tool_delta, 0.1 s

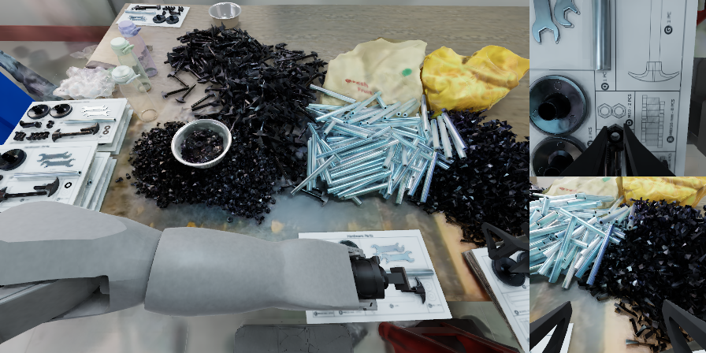R 569 483 125, 1 39 92, 100 1 -1, 89. L 226 592 19, 30 96 1, 3 0 -100, 16. Camera 640, 1 88 47, 100 -1 0

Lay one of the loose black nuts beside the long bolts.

R500500500 L502500501500501500493
